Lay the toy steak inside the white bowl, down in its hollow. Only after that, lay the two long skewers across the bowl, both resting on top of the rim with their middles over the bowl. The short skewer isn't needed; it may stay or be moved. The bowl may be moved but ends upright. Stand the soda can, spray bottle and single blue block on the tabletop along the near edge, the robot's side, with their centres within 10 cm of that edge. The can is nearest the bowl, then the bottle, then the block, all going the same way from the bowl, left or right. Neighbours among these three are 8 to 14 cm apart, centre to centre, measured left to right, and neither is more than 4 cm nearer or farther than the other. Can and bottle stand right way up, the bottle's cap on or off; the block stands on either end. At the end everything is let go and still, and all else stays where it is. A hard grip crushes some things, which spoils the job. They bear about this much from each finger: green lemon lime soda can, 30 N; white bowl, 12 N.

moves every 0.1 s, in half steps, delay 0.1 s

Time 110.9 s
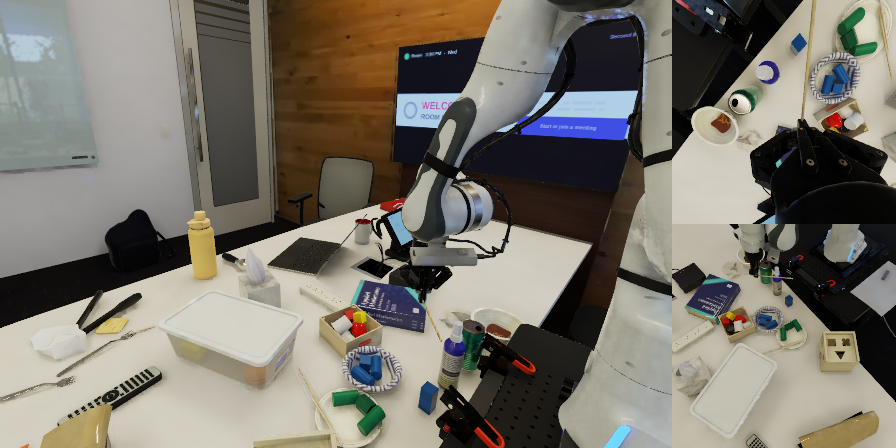C520 R561611431502600505400502505004e584455365

R591466513499534502497
R587468512499534502497
R585472511498532503497
R585474511498532503497
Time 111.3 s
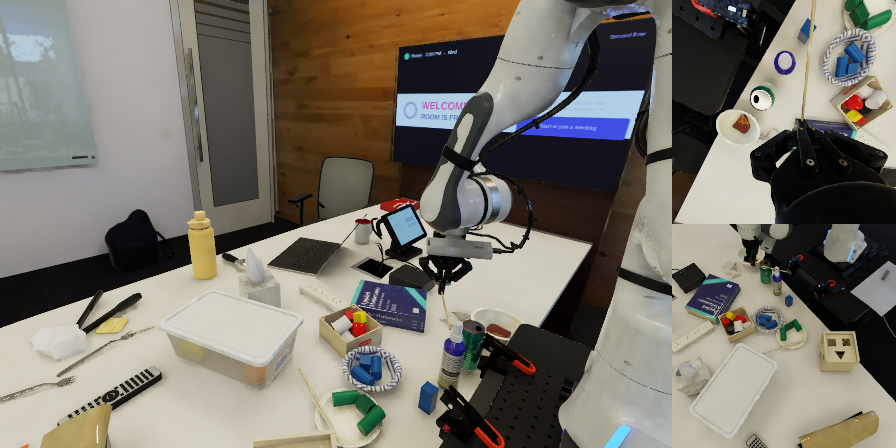C520 R575608436503600506403502522004e589454365

R586478513498530503497
R587482515498530503497
R586486516498530503497
R585490518498530503497
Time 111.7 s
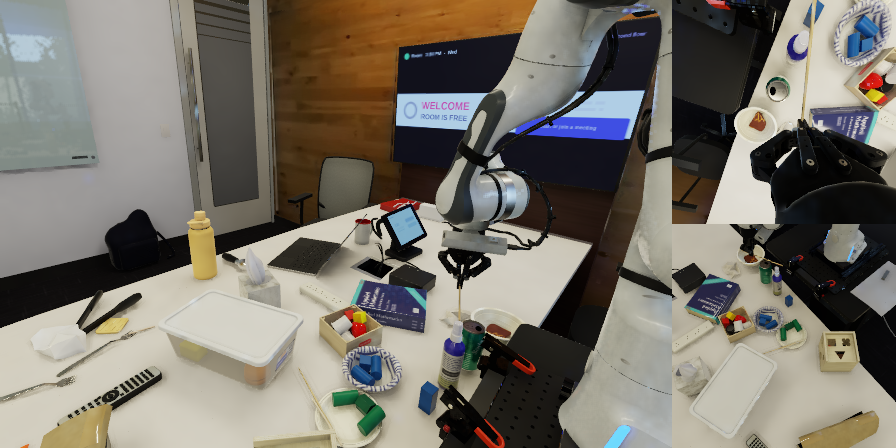C520 R588607440504600506407501537004e593453366

R581494523498528503497
R580500527498526503497
R582510531496524502497
R584520532496522502497
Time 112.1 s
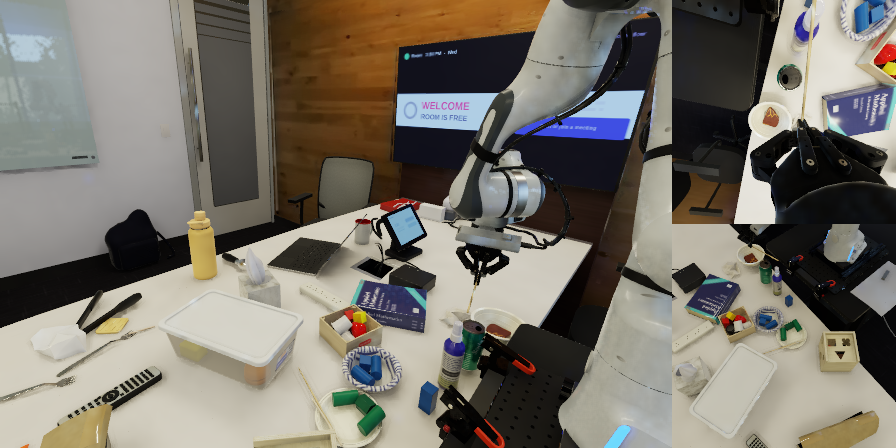C520 R601606444503600507414499551004e595454369

R583532534496516499497
R580540534496514499497
R576548536496508499497
R573552536
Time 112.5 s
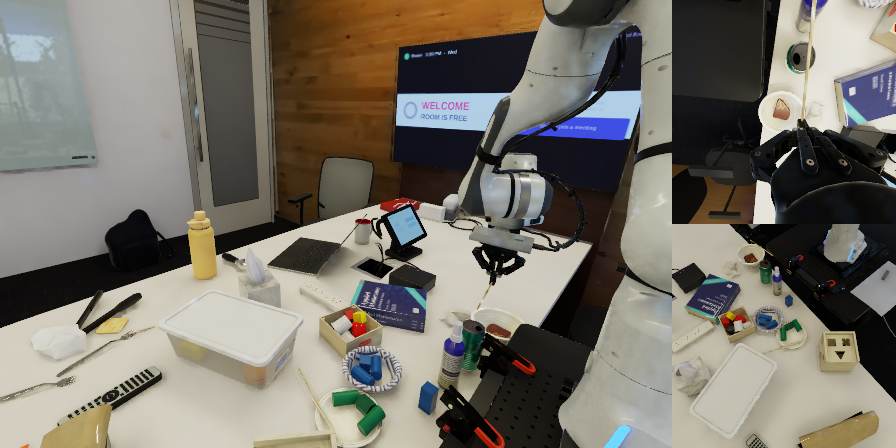C520 R613610449504600506419499559004e596457376

R571556540
R569560541
R567566541
R564570542
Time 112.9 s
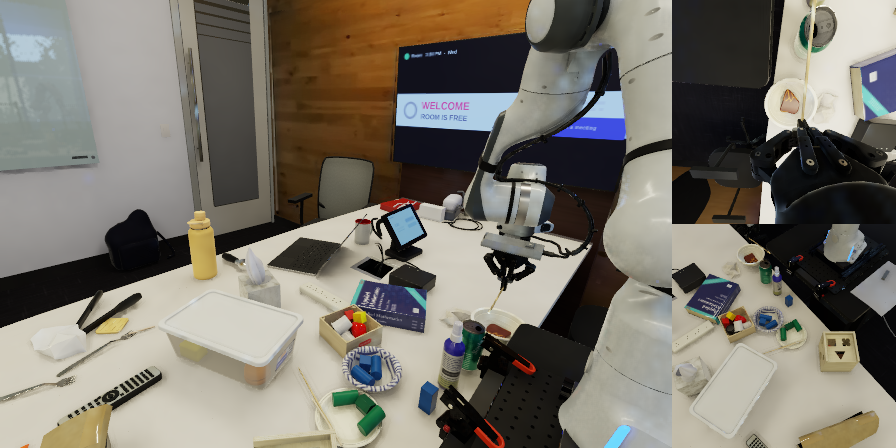C520 R624617454504600505420500560004e597463386

R561576539
R556578539
R537560531
R528558526
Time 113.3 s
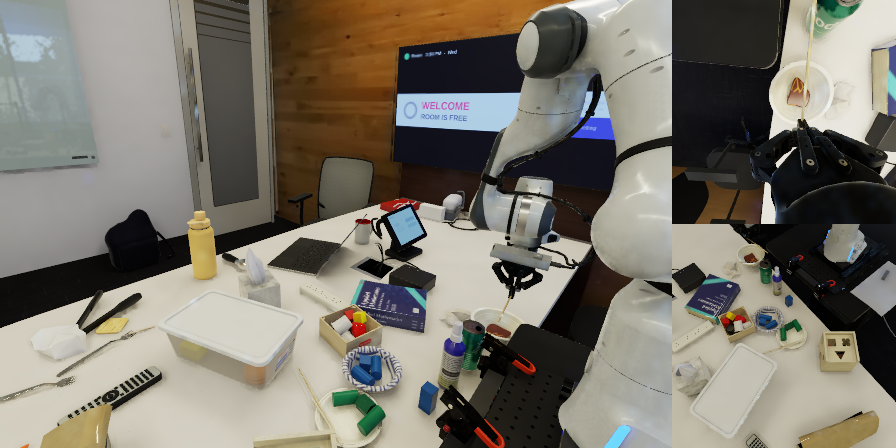C520 R633627458505600504420501560004e601471395

R519554525
R516552522
R512540517
R509536512
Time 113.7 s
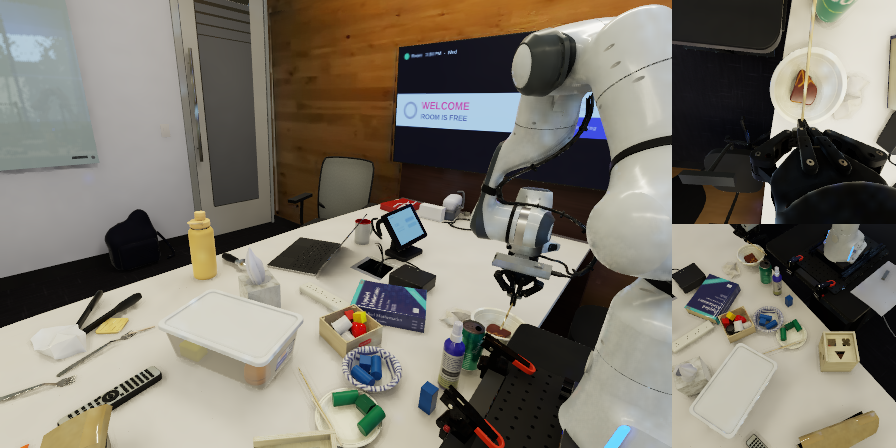C520 R636634460505600504420501560004e603476401

R503532510
R501530508
R499526507
R499524507
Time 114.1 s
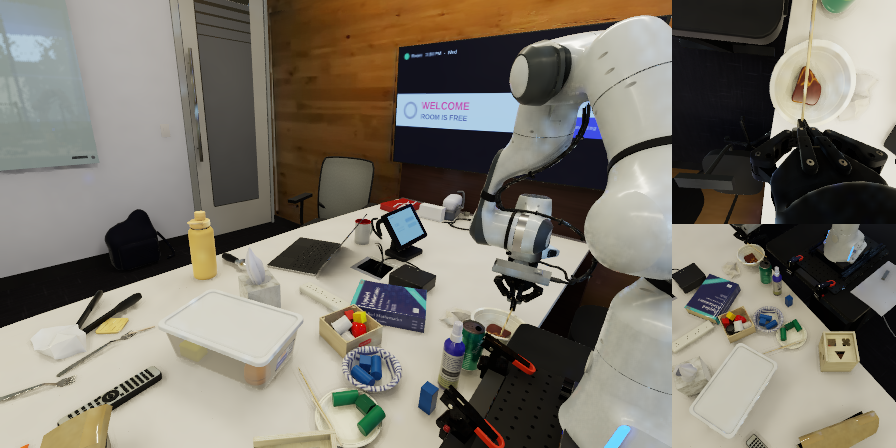C520 R637638460505600504420502560004e605480404

R499522507
R498522506
R498522506
R499518504
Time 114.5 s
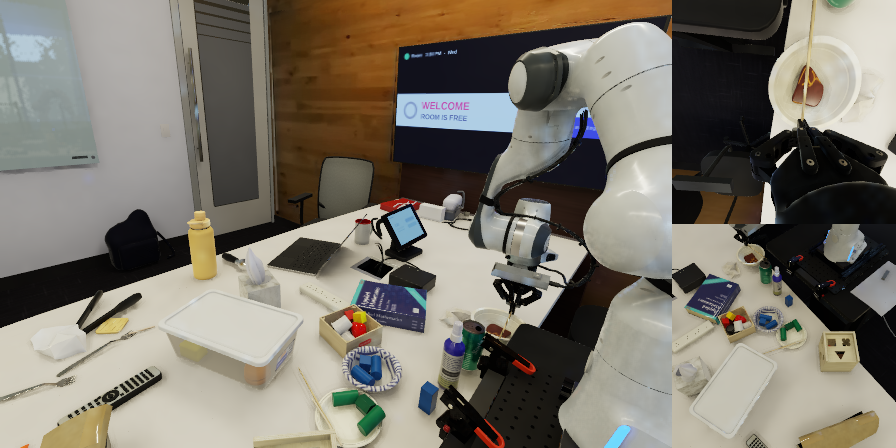C520 R637641461505600504420502560004e605482405

R499512504
R499506504
R499502504
R496500505
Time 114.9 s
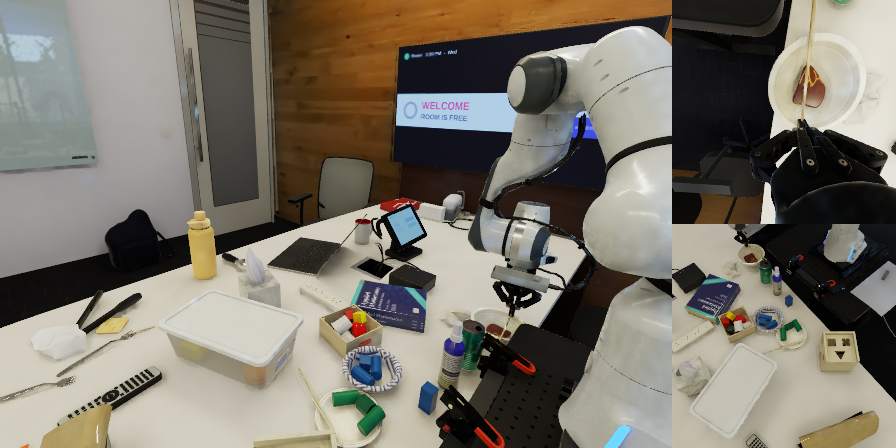C520 R637642461505600504420502560004e606483406

hold
hold
hold
hold
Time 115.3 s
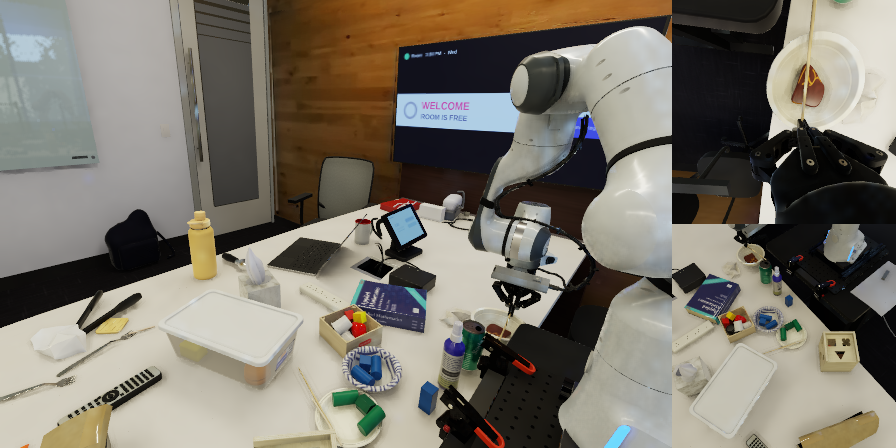C520 R637642461504600505419500559004e607483406

hold
hold
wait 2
R501498498500500500514
R501498498500500500513
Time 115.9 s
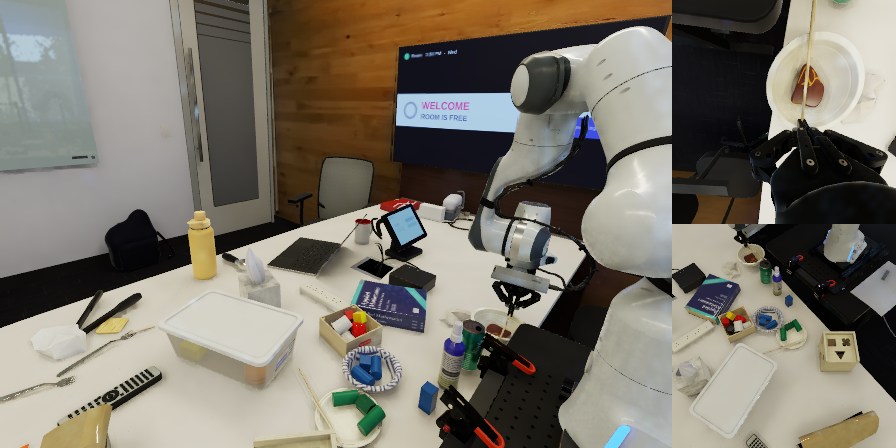C520 R637642461504600505419500559005e607483406

R501498498500500500512
hold
hold
hold
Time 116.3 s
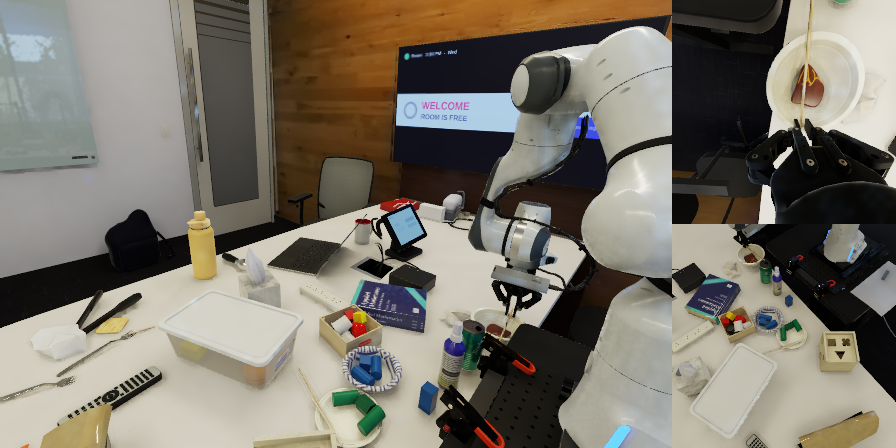C520 R637642462504600505419500559017e607482405

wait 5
R498476499
R498454499
R483418489
R464390477
R434400461
R411420449495498504500
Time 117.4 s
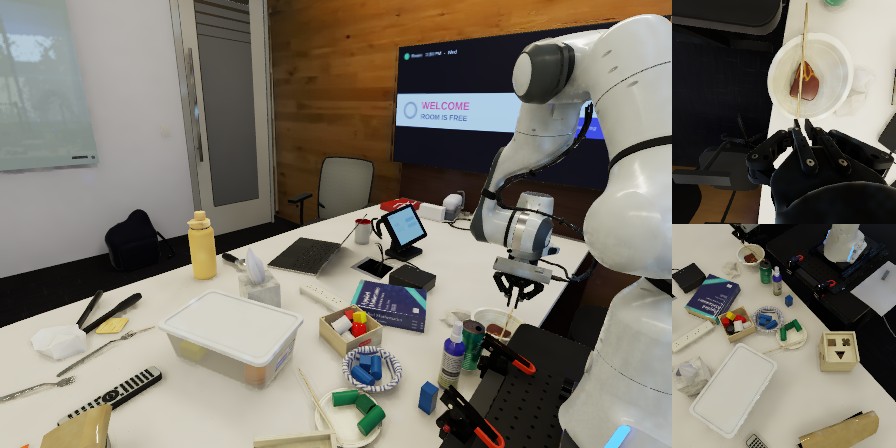C520 R635631463504600507419499558017e604476401

R403446440493498502500
R406466435493492499539
R411474436493488499539
R414476441496486499537
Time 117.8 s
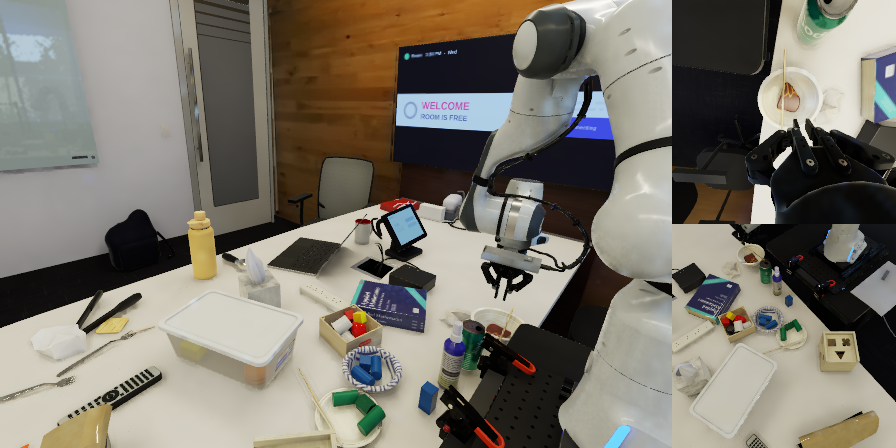C520 R620626456502600506416499555029e597469393

R416476445497484498527
R416476448498482499518
R417478451498482499508
R416480452500480497500
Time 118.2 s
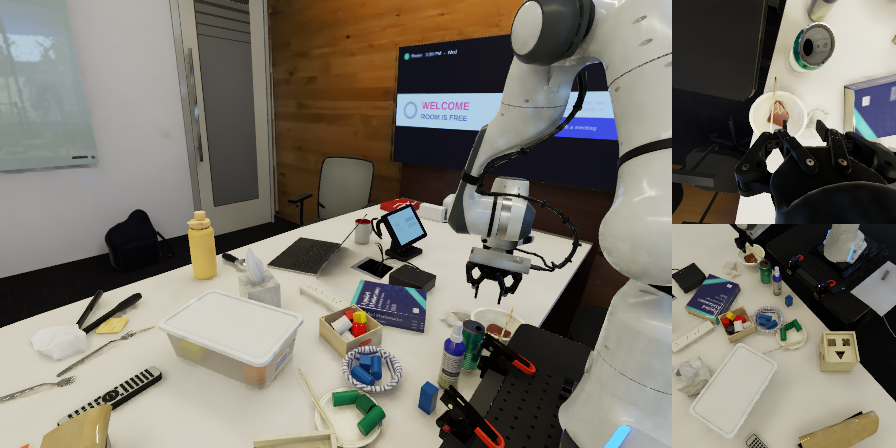C520 R608624449502600504411500546056e593465387

R413482453500478497500
R410484453500478497500
R410484453498476499500
R410484453498476499500
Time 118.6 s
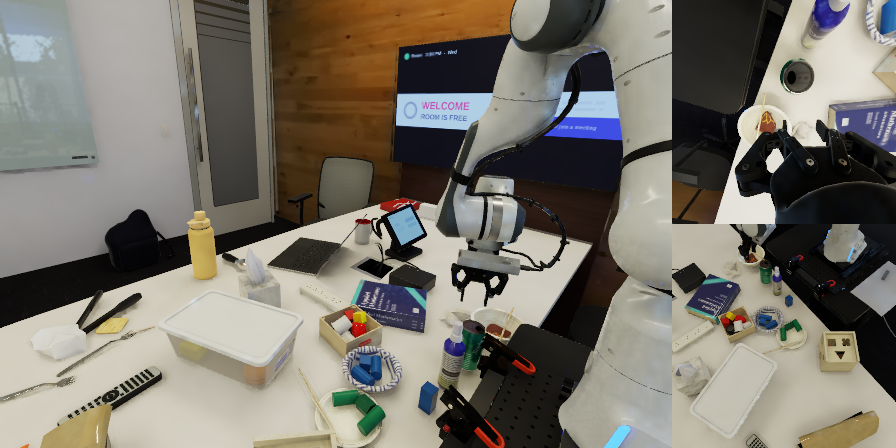C520 R595622443502600503406500534056e588462382

R412486454500476500500
R412488454500476500500
R412488454500474500500
R412492454501474498500
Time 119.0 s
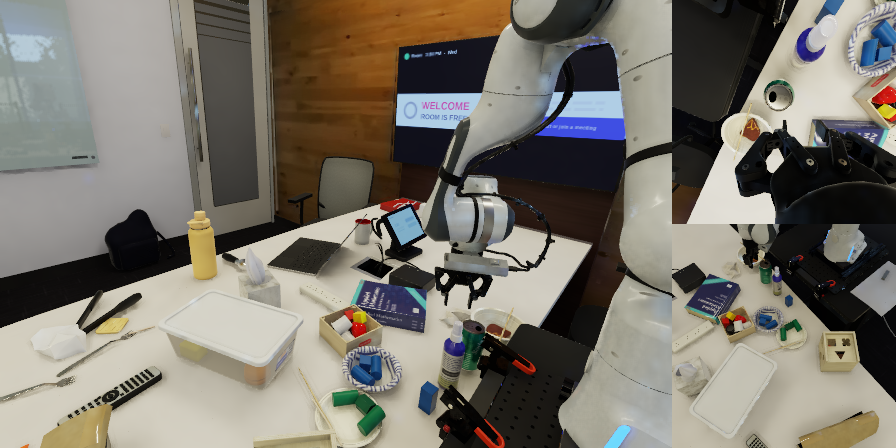C520 R582621436501600503402500521056e585461378

R410494456501474498500
R410498456500474497500
R410502456498472499500
R411502459498472499500
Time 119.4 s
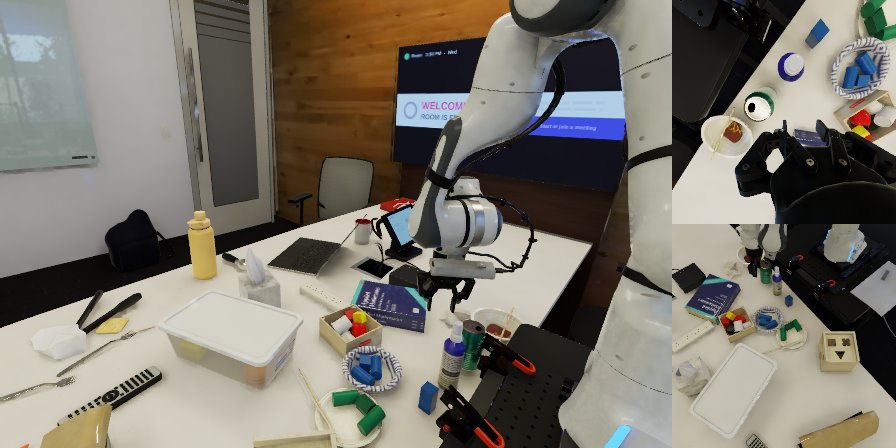C520 R568621430501600503400500506056e581460374

R411504459498474499500
R411504461498474499500
R407506463498474499500
R406510465498474499500
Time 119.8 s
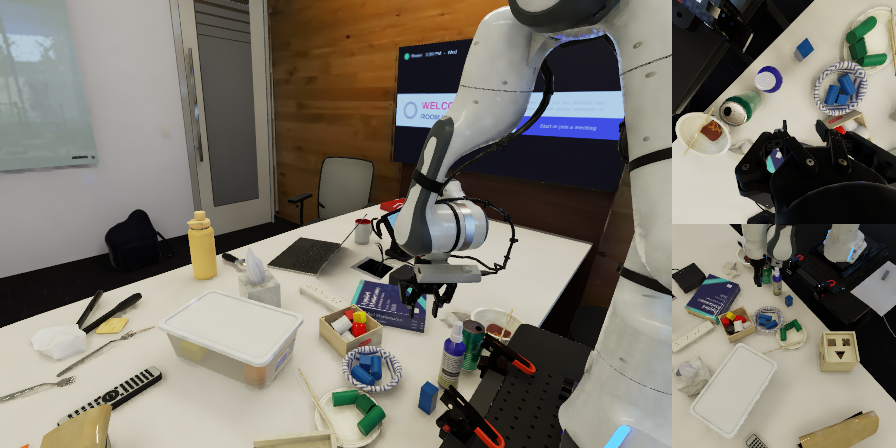C520 R555622424500600502400500490056e577460371

R405512469498474499500
R405518469500476497500
R406524470498476496500
R406528468496478495500
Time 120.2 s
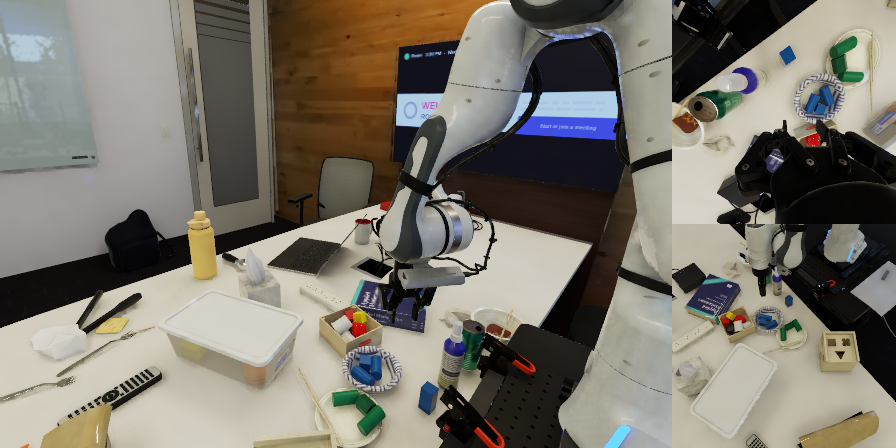C520 R542621418498600502403499476056e573461368

R406530468496478495500
R406532468496478495500
R406532468496480495500
R408534469496480495500
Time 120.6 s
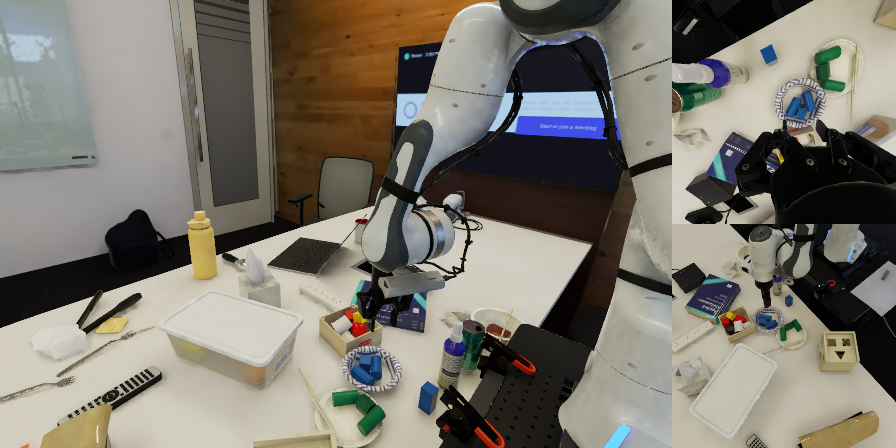C520 R528623413498600502407498463056e567464367

R408536469496482495500
R408538469496484495500
R408540469498486493500
R408542469498490493500
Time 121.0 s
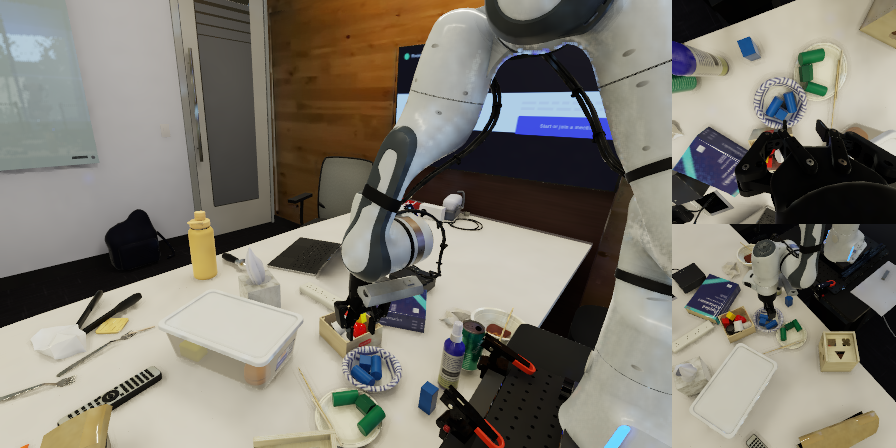C520 R515626408497600501411498454056e561467365

R406544468498494493500
R409548467498498493500
R414550471498500493500
R436544481501502493500
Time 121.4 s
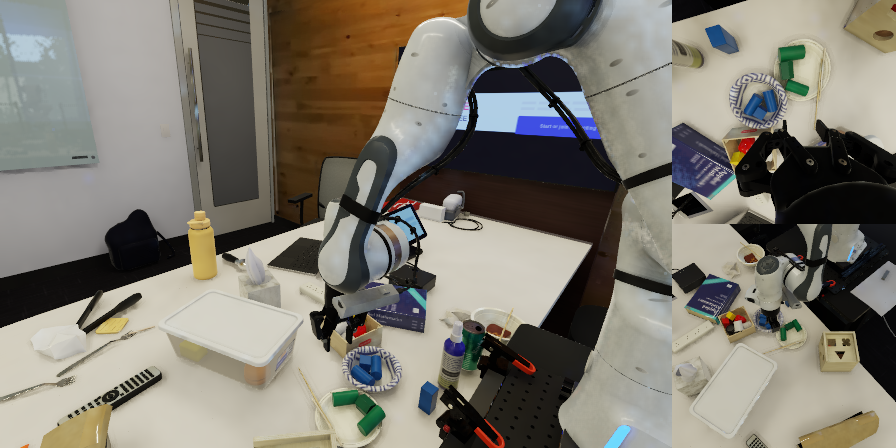C520 R502629403497600500413497451056e555472363

R447546484501502493500
R456546488501502493500
R460546489501502493500
R465542490501502493500
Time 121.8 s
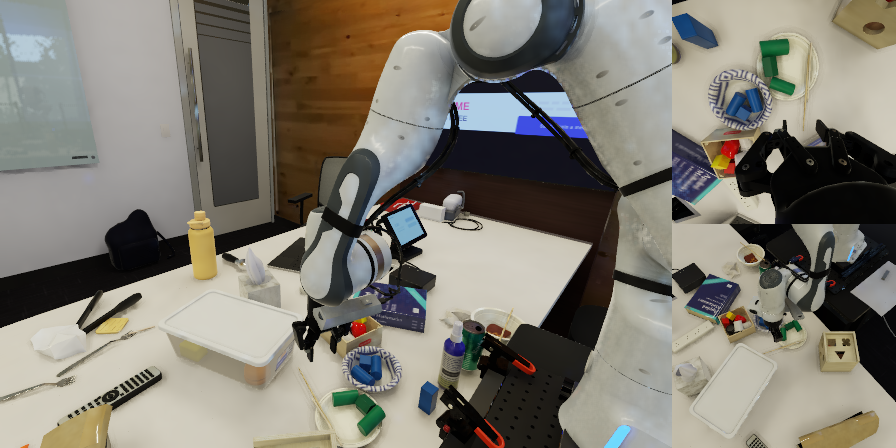C520 R495634400497600500413497451056e550476362

R475536493501502493500
R481534495501502493500
R487534497498502493500
R488534496498502493500
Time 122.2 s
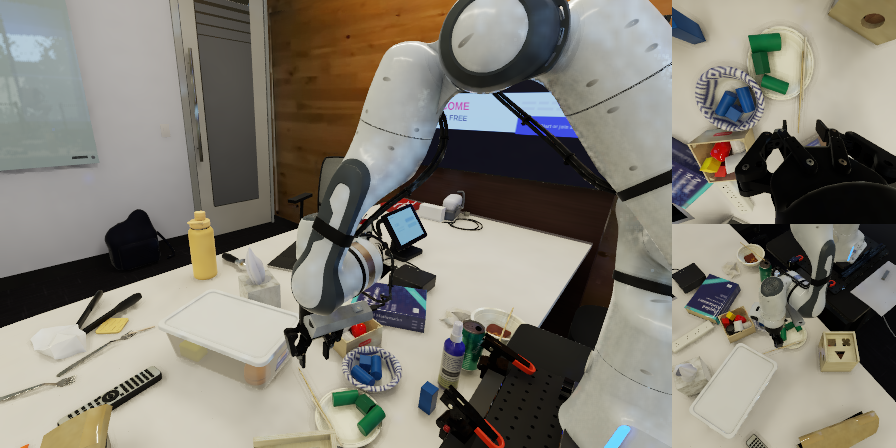C520 R491636399497600500413498450056e547479362

R489534494499502494500
R488534493499502494500
R488536493499504494500
R491530495499504494500
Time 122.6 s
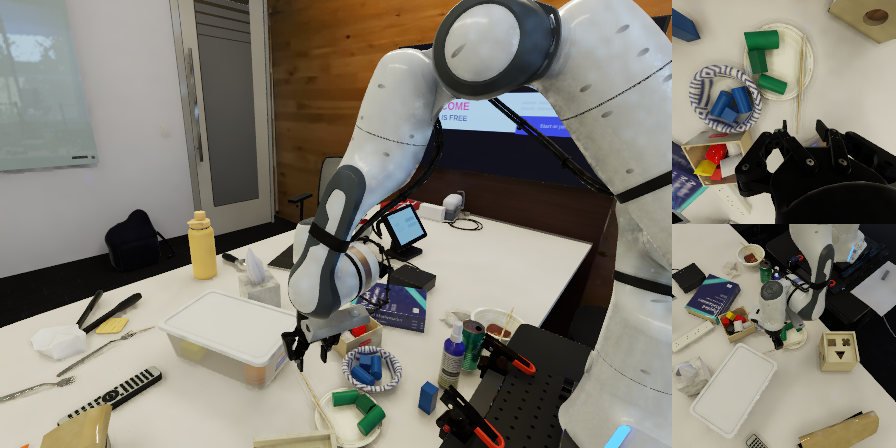C520 R490639399498600500413498450056e546481363

R492526497499504494500
R494520498499502494500
R495518496
R497516498
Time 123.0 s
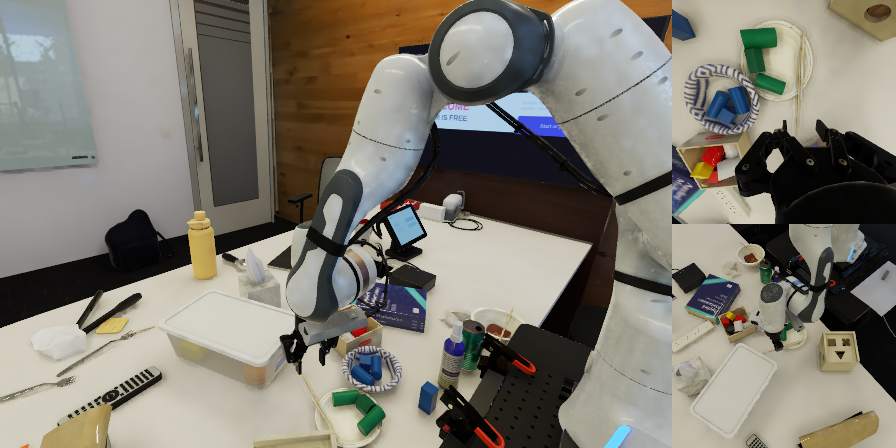C520 R490640399498600500413498451056e545483363

R498516496499502494500
R500516497
R500512497
R500506500
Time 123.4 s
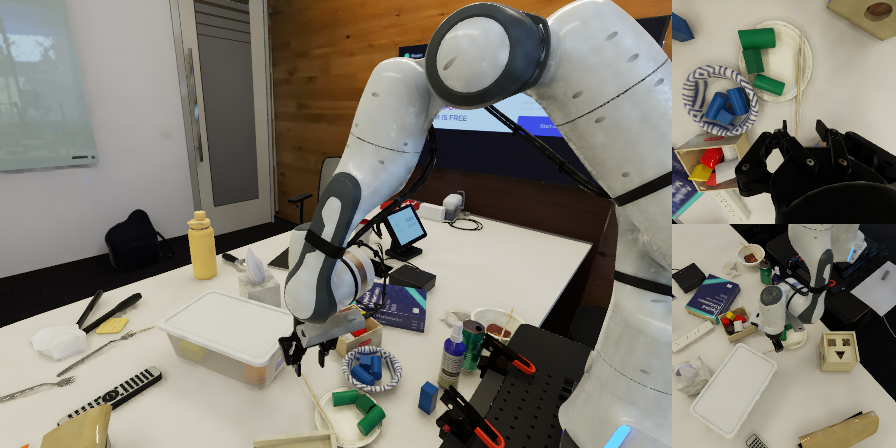C520 R489642398500600499413499451056e544484363

hold
hold
R502496504
R503496502
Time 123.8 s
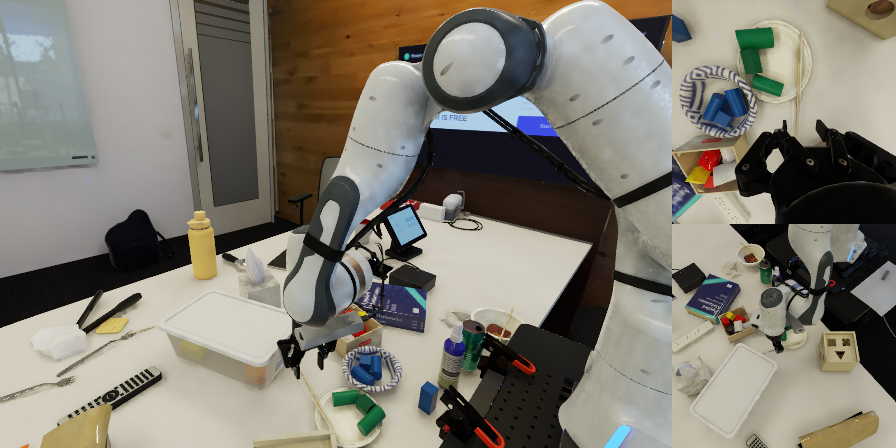C520 R489643398500600499413500451056e543485363

R503496502
R503496500
R503496500
hold
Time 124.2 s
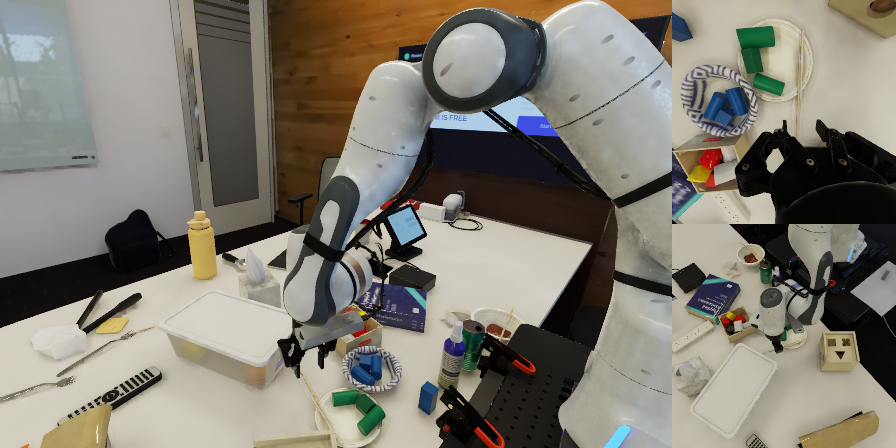C520 R489642398500600500413500451056e543485363

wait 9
R501516496500500500466
R501536493500500500466
R501552493500500500469
R498568493502500501479
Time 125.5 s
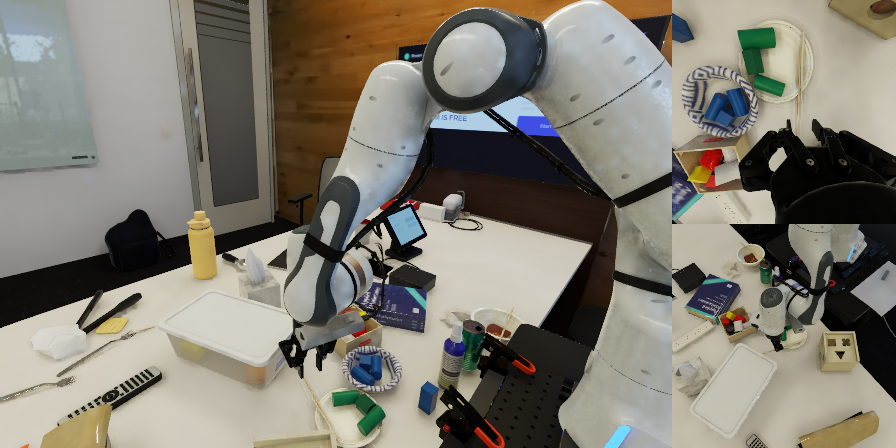C520 R490643398501600499413501451033e543485363

R494570495502500501489
R487568500
R480562502
R479556504502502507500
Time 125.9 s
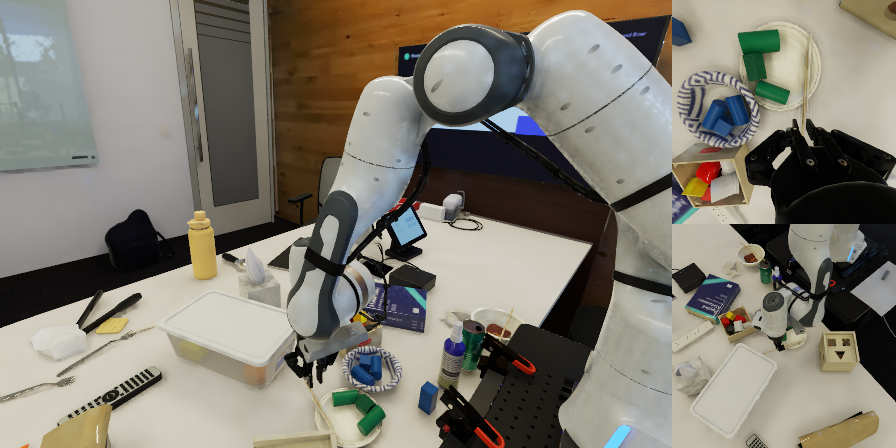C520 R493650397503600499413502451022e541489363

R479544504502502507500
R480536502502502507500
R480528502501502506500
R480524502501502506500
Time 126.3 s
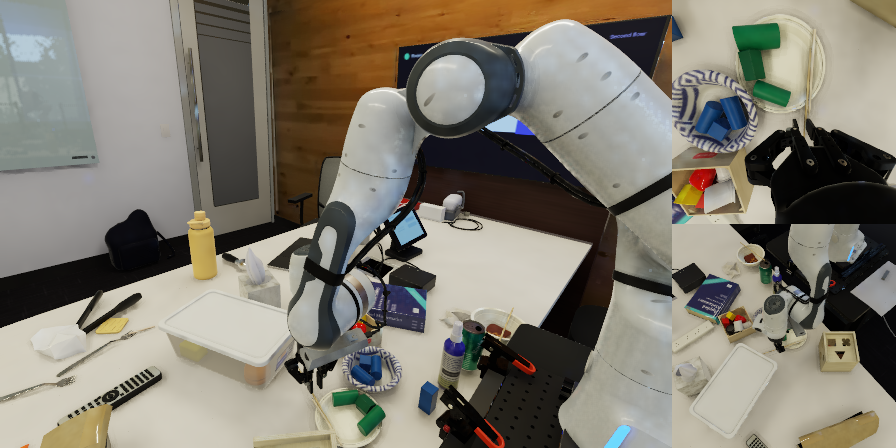C520 R493653397503600500413502450022e540492364

R480522502501504506500
R480522502501504506500
R483522502501502506478
R489518501499502504478
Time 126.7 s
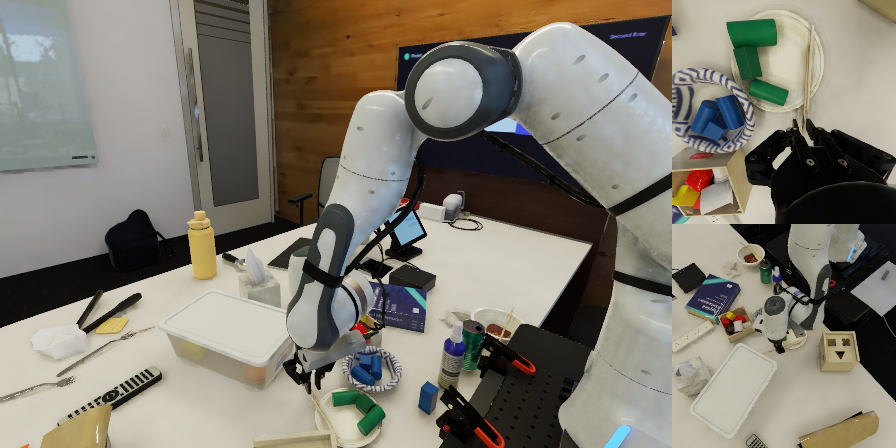C520 R491654397501600500413501451019e539493364

R495512504498502503481
R498504503499502502491
hold
hold
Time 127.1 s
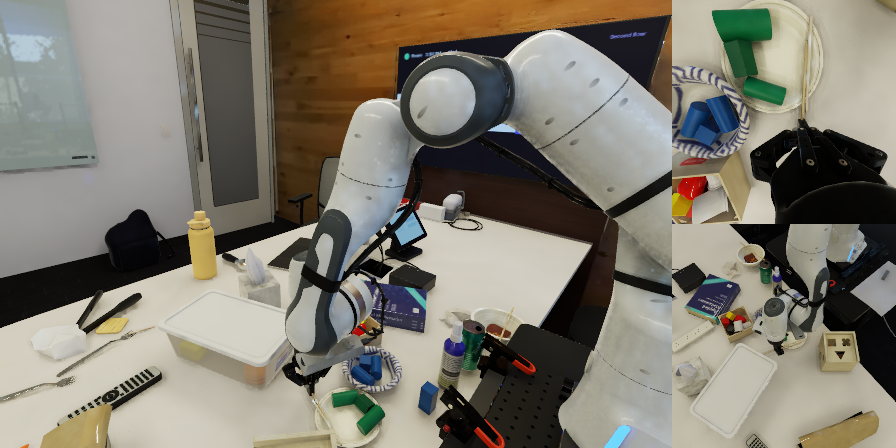C520 R490656397500600500412500453003e539495365

hold
hold
hold
hold
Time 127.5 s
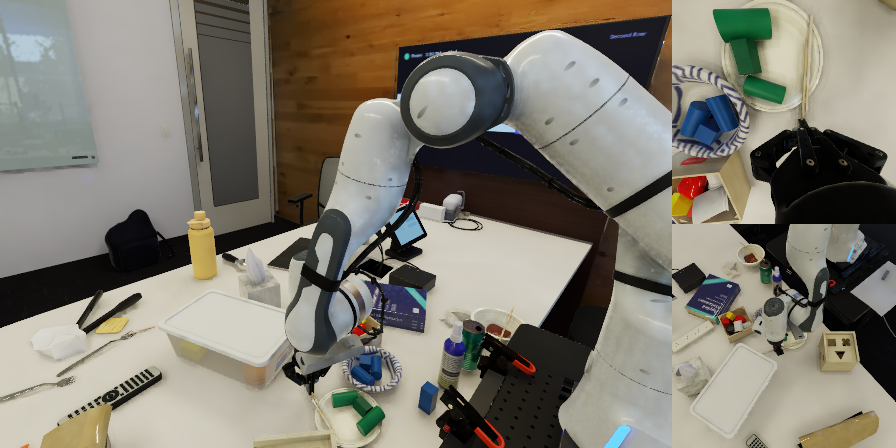C520 R490656397500600500412500452003e539495365

hold
R502496497500492500497
R504494498500488500497
R504490498500488500497
